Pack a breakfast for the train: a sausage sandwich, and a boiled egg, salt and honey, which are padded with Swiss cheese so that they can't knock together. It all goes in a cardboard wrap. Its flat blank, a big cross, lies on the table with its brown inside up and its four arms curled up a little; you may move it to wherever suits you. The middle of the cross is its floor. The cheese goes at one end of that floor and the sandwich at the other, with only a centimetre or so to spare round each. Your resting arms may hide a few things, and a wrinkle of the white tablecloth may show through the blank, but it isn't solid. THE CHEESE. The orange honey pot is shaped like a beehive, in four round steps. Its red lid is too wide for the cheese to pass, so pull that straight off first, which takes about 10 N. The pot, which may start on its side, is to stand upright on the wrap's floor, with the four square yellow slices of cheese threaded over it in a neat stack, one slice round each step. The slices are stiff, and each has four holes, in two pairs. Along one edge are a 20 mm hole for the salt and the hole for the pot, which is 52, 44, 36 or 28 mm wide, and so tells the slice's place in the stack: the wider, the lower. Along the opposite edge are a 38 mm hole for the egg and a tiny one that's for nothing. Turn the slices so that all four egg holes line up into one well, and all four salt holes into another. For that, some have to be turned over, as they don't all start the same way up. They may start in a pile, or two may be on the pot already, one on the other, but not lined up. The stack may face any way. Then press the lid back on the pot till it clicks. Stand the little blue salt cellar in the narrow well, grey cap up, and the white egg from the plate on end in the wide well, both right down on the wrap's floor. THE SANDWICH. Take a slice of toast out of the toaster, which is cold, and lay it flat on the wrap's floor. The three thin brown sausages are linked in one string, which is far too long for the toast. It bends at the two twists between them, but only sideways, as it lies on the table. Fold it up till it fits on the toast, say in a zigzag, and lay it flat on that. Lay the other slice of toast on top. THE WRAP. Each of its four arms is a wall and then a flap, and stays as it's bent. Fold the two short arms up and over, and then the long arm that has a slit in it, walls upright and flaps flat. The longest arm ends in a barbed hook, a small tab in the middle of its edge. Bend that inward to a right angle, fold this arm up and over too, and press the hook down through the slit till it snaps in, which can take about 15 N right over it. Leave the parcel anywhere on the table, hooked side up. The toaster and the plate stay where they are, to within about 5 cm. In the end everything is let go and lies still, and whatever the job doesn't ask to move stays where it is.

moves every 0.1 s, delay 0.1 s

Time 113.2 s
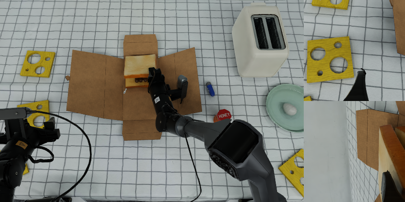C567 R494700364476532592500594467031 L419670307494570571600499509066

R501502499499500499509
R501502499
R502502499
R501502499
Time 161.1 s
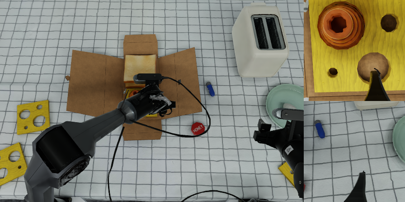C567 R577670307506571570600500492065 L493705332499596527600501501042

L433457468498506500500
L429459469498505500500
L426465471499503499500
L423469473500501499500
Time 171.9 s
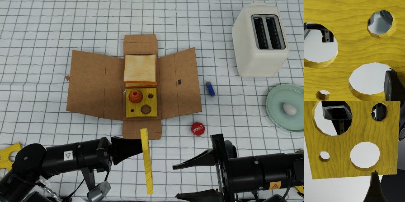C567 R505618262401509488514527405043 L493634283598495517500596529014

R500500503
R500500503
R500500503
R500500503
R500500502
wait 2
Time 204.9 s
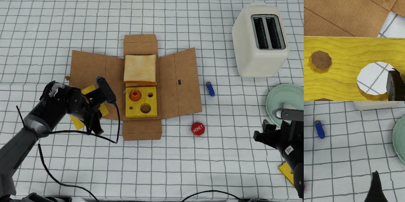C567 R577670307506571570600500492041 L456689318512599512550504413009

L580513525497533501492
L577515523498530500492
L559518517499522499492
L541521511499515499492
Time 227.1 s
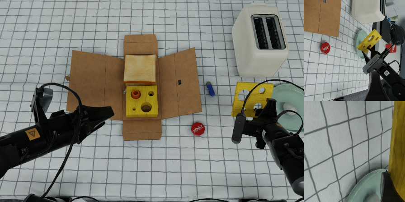C567 R572688322506573568506432573023 L474630296577544546544411512042

R416454512527474519490 L545450440468522468500
R416452499523473522490 L539465453468518477500
R417451490521473524490 L535479467469514486500
R421451478518471526490 L523492485478507494500
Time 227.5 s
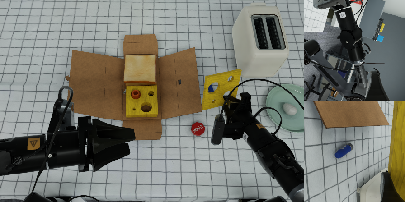C567 R542674325468547582503414551023 L489614277596526513519410538042

R423451468515469526490 L513498497487502497500
R425453454512466525490 L506500502494500498500
R428454445510465525490 L504501503
R438456437506465525490 L503501503
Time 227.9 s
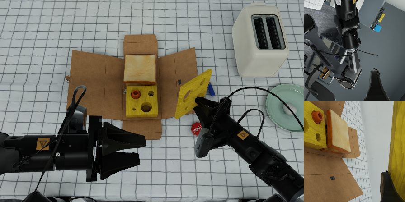C567 R521661317437526573509409540023 L491613275596525509518413546042

R445457430504464525490 L503501503
R455459424502463523490 L503501503
R462462420501463521490 L503501503
R474468429499468518490 L503501503
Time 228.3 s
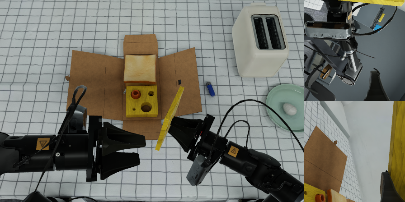C567 R502648293408502540517411542023 L491613275597525509518413546042

R483474439499473514490 L503501503
R492484462499483509490 L503501503
R496490479499490505490 L503501502
R499495489499495503490 L502501501
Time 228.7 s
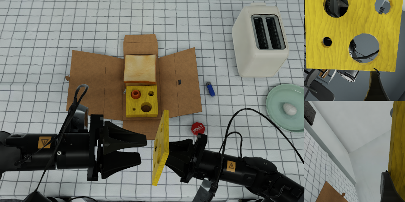C567 R497642280402492520517413547023 L492613276597524508518414547042

R500496492499497502490
R500496493500497502490
R500496494500497502490 L501501502
R500497495500498502490
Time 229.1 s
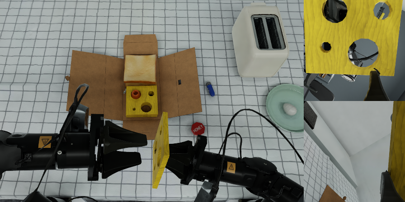C567 R497642279402492519517413547023 L492613276597524508518414547042

R500496494499498502490
R500496495500498502490
R500496496
R500497497
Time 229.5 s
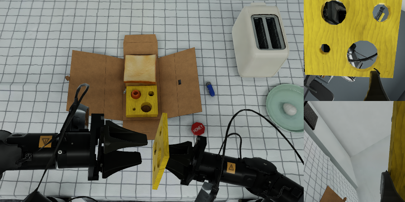C567 R497642279402492519516413547023 L492613276597524508517414548042

R500497496
R500497496
R500496497
R501496497
R501496497
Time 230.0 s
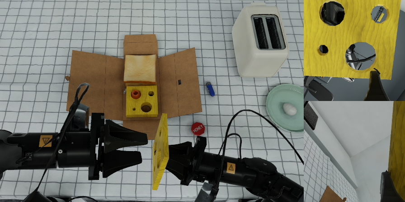C567 R497642278402492519516413546023 L492613276597524508517414548042

R500496496499498502490
R500496496499498502490
R500497497 L509505500503502499500
R500498498500499501490 L518510501505504498500
R500498498 L521510501505503498500
R500498498 L520508502503502498500
R500498498 L516504501
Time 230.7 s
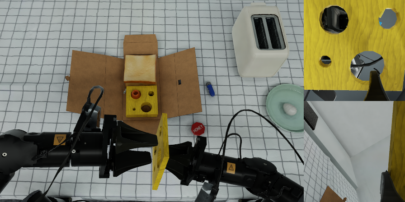C567 R497642278402492519516413547023 L498616277597522506517412545042

R500498498 L515503500
R500498498 L510501499
R500498498 L505500499
R500498498
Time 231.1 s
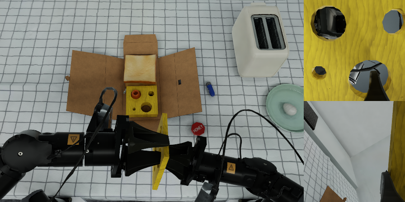C567 R497642278402492519516413547023 L502617277598521506516412545042

R500498498
R500499498
hold
hold
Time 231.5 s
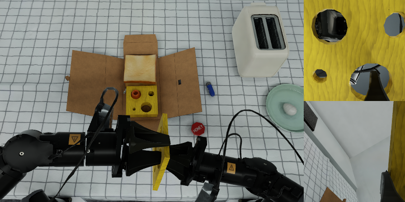C567 R497642278402491518516413546023 L502617277598521506516412545042

hold
L500499500501500500460
L500499500501500500460
L500499500501500500472
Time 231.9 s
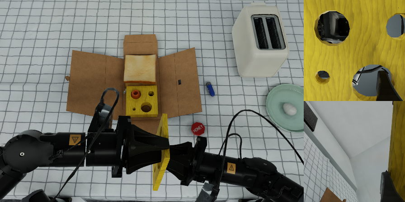C567 R497642278402491518516413546023 L502617277598521506517412544024

L500499500501500500477
L500499500501500500477
L500499500501500500477
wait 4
R500499500500500500514
R500499500500500500514
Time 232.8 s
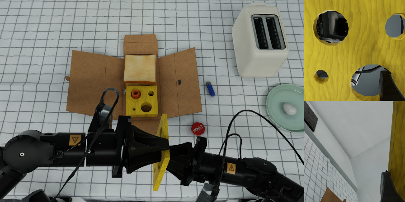C567 R497642278402491518516413546023 L502618277597522506517412545024

R500500500500500500512
hold
hold
hold
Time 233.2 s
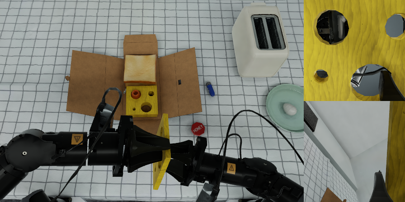C567 R497642278402491518516413547036 L502618277597523506518412544024

hold
R512501500
R525502499
R531501518496510500500 L499502503500500501490
R531499536493520500500 L499506504500500502490
R536498560489532501500 L499522514503498510490
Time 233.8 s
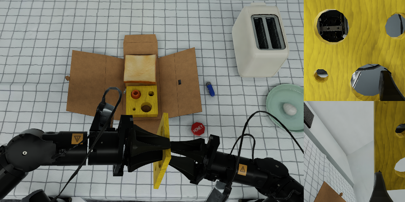C567 R504641281403490523520414547036 L502618278597523506518412544024

R543500576486540502500 L498536524505497516490
R555501581482544504500 L496553536506498525490
R564502578481545506500 L494564544507498531490
R574507568478545507500 L493570547507501535490
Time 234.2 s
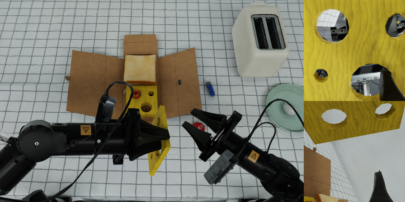C567 R518641303421494561542422546036 L502629286592539510532414540024

R580512558476545509500 L493574549506502537490
R586520544473545511500 L491571549506504536490
R590526532471545513500 L490570549506505536490
R590536513467544516500 L489569549506507537490
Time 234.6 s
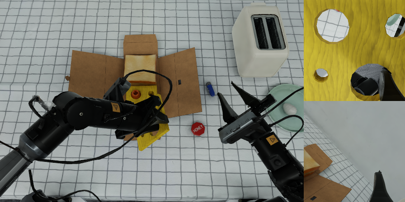C567 R543645322460509591571439537036 L502653302570570512564431533024

R587543499464544520500 L489569549506508537490
R574551477459542526500 L489568549506510537490
R561555461457540531500 L490568547506511536490
R536549454461532531500 L490564545506511535490
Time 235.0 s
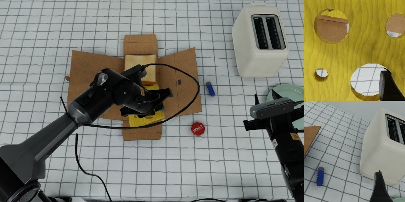C567 R571659321501543591594470513036 L500676320539591512589460522024

R515540453467523528500 L489560544506511533490
R502522469480512517500 L490549533504508527490
R500510483490505508500 L491540522501506521490
R499501494497501502500 L493522509500503513490
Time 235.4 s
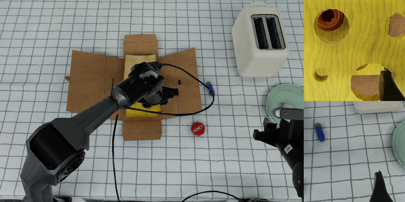C567 R577671308506570571600499493036 L498697333509599514599490509024

R501498498 L494509502500501507490
R501498498 L495500499500500503490
R501498498 L495497499
R501498498 L495497498
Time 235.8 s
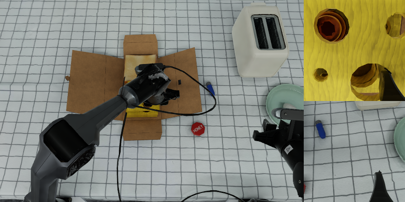C567 R577671308505571570600500492036 L498702335503599515600496507024

R500498498 L495497498
R500498498 L495497499
R501499498 L495497498
R501499498 L495497498
R501499498 L495497499
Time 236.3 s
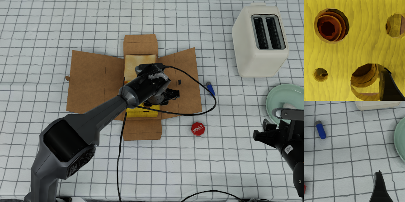C567 R577671308505571570600501492036 L498702335503599515600496507023

R501499498 L495497498
R500499498 L495497498
R501499498 L495497499
R501499498 L494502497500498502490
R501499498 L494506497500497501490
R500499498 L494506496
R501499498 L494503497
R501499498 L495500498
R501499498 L495499499
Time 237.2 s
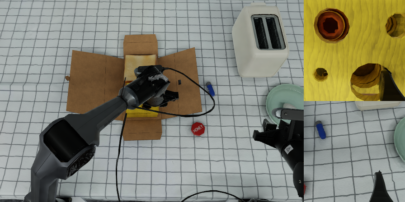C567 R577671308505571570600501492036 L497703334502599514600497508023

R501499498 L495498499
R501499498 L495498499
R501499498 L495498499
R501499498 L495498499
R501499498 L495498499
R500499498 L496498499
L497498499
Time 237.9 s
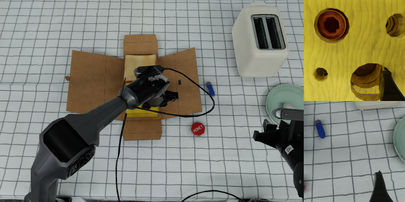C567 R577671308505571570600500492036 L497704334502599514600497509023

L498498499
L498498499
L498498499
L499498500
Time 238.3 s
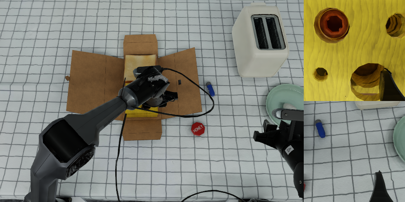C567 R577671307505571570600500492036 L497704334501599514600497509023

L499498500
L499498500
L499498500
L499498500
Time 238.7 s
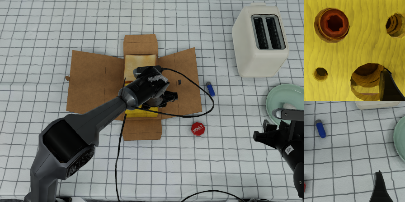C567 R577671307505571570600500492036 L497704334501599514600497509023

L499498500
L499498500
hold
hold
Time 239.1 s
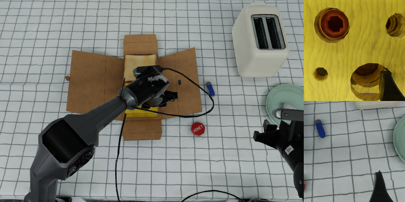C567 R577671307505571570600500492036 L496703334502599514600497509023

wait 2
L499503499
L499506499499500502490
L500508499
L500510500498499502490
L502512500499500501490
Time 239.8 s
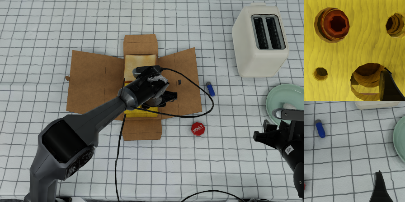C567 R577671307505571570600500492036 L496704334501599514600498510023

L503514501
L503513501
L503512501
L503512501
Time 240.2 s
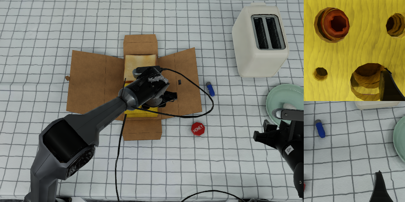C567 R577671307505571570600500492036 L496704334500599514599498510023

L503512501
L503512501
L503512501
L503511501
L502511500
L502511500
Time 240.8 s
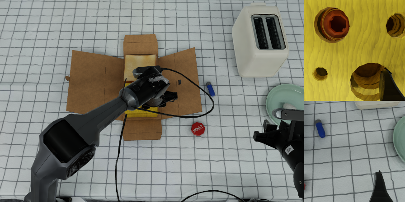C567 R577671307505571570600500492036 L496704334500599515599498511023

L502511500
L502510500
L502510500
L502510500
L502511500
L502510500
L502510500
L502510500
L502505500
L502499500500501500490
L501494499
L501489499500500499490
L501490499
L501491499
L501492499
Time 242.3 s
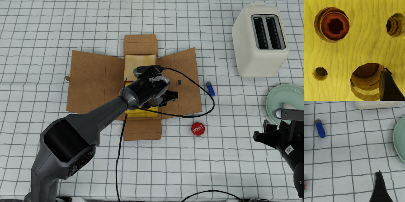C567 R577671307505571570600500492036 L497704335500599515599498511023

L501492499
L501493499
L501493499
L501494498
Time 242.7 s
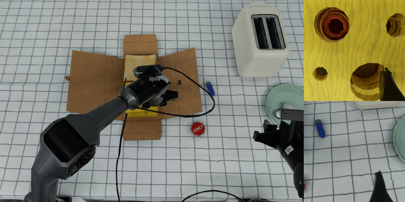C567 R577671307505571570600500492036 L497703335500599515599498511023

L501494498
L501494499
L501494499
L501494499
L501494499
L501494499
L501495499
L500495499
L500496499
L500498499
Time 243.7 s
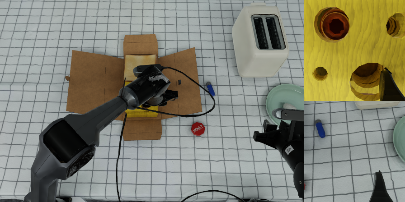C567 R577671307505571570600500492036 L496702335500599515599498510023

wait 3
L501502499
L501505498
L501505498
L500505498
L500504498
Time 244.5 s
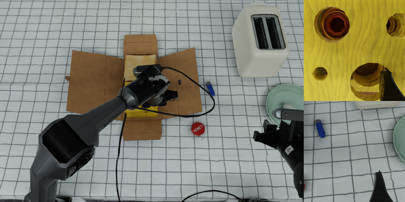C567 R577671307505571570600500492036 L496702334500599515599498510023

L501503499
L501503499
L501502499
L501502499
L501502499
L501503499
L501502499
L501502499
L501502500
L501502500
L502501500
hold
L502502500500500498490
L503503500
L502503500
L501502500
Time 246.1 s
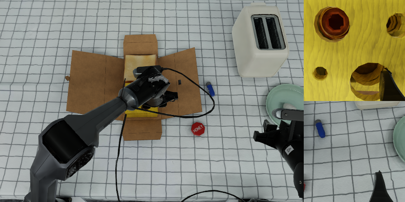C567 R577671307505571570600500492036 L497703334501599514599497510023

L500501501
L499500501
hold
hold
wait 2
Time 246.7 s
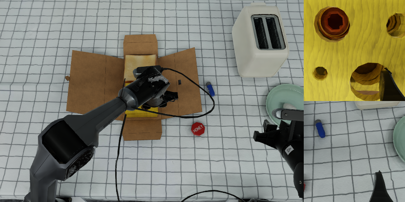C567 R577671307505571570600500492036 L497703334501599514599497510023

hold
hold
hold
hold
L500500501
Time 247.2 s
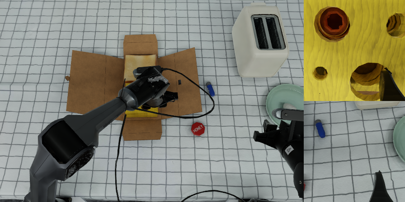C567 R577671307505571570600500492036 L497703334502599514599497510023

L500499502
L500499502
hold
L500499502
L500499502
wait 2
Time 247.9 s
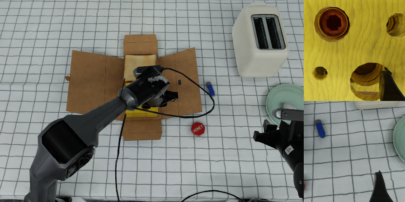C567 R577671307505571570600500492036 L497703334502599515599496510023

hold
hold
L499502500
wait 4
L500502499499499501490
L499501499
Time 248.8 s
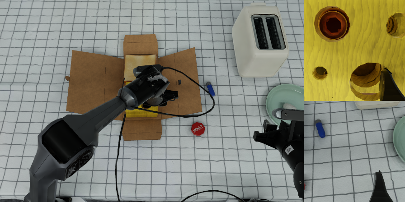C567 R577671307505571570600500492036 L497703335502599515599496510023

hold
hold
hold
hold
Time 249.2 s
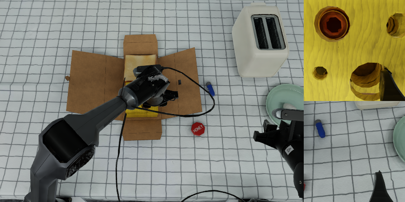C567 R577671307505571570600500492036 L497703334502599514599497510023

L500503499
L499506499499500501490
L499508499
L499511498498500502490
L499512499
L499513499
L500509499
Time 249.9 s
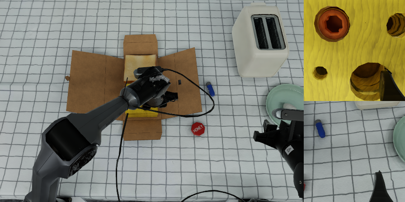C567 R577671307505571570600500492036 L497706334500599512599499510023

L500505500
L500503500
L500503500
L500503500
L500503500
L500503500
L500503500
L500503500
